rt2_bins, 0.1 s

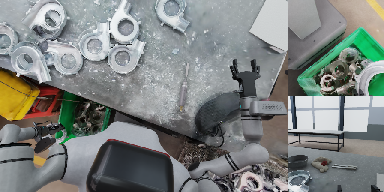R 423 -339 201, 94 22 -27, 23 -97 2, 64. L -155 441 -120, -14 -18 -97, -79 61 0, 5. Camera 238 6 748, -7 -1 -100, 26 -96 -1

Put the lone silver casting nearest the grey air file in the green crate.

0 128 128 128 128 128 128 0 126 128 126 128 128 128 255
